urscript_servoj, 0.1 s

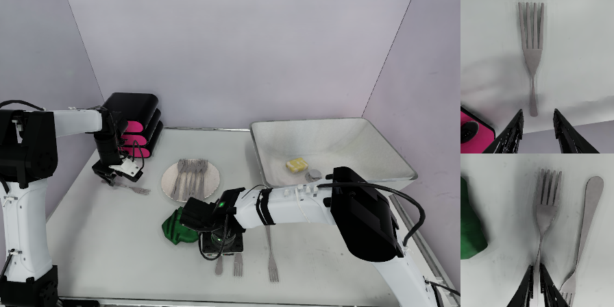R joints 71 131 99 -50 13 66, 184 27 15, 25 6 -97, 9 -100 -4, 8. L joints -3 124 93 -60 -7 102, 406 401 44, 0 12 -99, -97 25 3, 41. Camera -166 4 677, 75 1 -66, 3 -100 2
servoj([1.2433, 2.2864, 1.7211, -0.8643, 0.2235, 1.1446]) # right
rq_move(233) # right
servoj([-0.0525, 2.1633, 1.6316, -1.0537, -0.1300, 1.7730]) # left
rq_move(140) # left

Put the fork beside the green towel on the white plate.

servoj([1.2391, 2.2731, 1.7607, -0.9649, 0.2431, 1.1471]) # right
rq_move(255) # right
servoj([-0.0579, 2.1791, 1.5936, -0.9903, -0.1033, 1.7853]) # left
rq_move(139) # left
